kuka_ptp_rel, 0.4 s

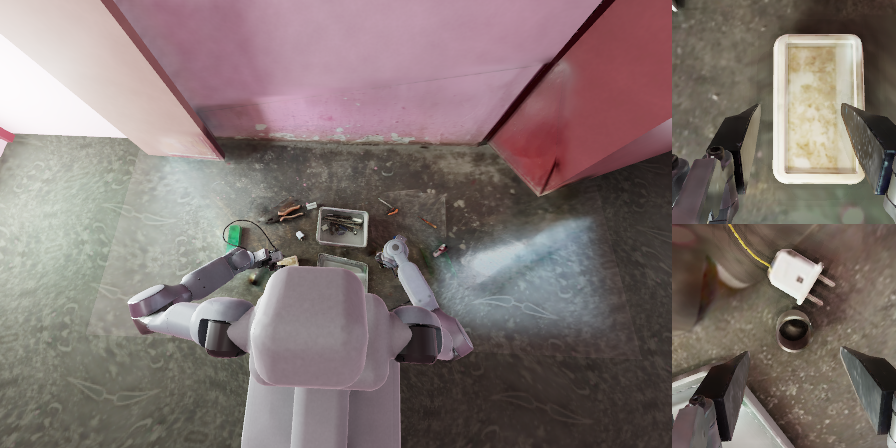R joints -69 57 6 99 107 -34 74, 282 -250 70, 0 0 -100, -50 -87 0, 59. L joints 57 -29 28 -88 -17 8 26, 280 234 52, 17 -47 -87, -94 -33 0, 49. Camera 40 -36 1433, 30 2 -95, 4 -100 -1

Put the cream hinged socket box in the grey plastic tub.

R: GRIP(57.6)
L: PTP_REL {A1 0.65, A2 0.55, A3 0.04, A4 -1.23, A5 0.18, A6 0.30, A7 -0.77}
L: GRIP(85.8)
